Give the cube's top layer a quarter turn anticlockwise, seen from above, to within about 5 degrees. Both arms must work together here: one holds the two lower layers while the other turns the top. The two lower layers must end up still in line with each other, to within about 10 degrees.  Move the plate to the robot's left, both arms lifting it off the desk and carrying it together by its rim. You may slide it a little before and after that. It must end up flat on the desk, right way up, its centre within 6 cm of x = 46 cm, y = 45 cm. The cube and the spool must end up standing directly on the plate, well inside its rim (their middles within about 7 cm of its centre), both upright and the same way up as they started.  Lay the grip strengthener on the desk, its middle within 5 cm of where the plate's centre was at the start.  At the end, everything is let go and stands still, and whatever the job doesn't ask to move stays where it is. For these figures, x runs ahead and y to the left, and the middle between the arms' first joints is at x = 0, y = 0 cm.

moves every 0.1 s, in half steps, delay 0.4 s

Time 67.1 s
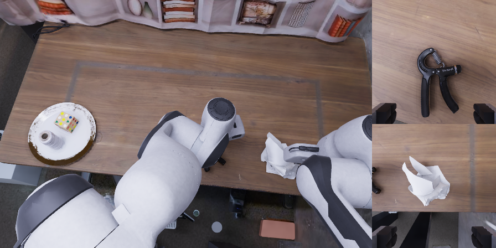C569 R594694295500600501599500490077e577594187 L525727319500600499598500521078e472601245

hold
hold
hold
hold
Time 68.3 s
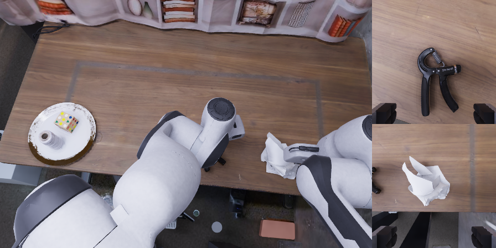C569 R594694295500600501599500490077e577594187 L525726318500600499598500521078e471601245

done
